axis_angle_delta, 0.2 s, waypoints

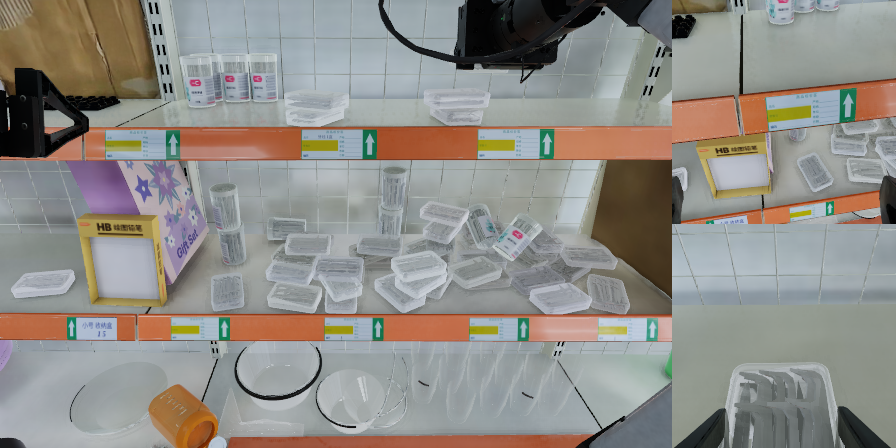R 340 -216 397, 95 3 -31, 3 -100 -1, 52. L 174 263 350, 93 -16 -33, -17 -99 0, 98. Camera -215 -20 438, 89 -2 -46, -2 -100 0

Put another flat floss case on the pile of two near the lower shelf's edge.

right position: 5.7 0.6 -2.8; rotation: -0.21 -0.01 0.98 5.4; gripper: 4.2
left position: 0.0 0.0 0.0; rotation: -0.78 -0.17 0.60 0.2; gripper: 9.8
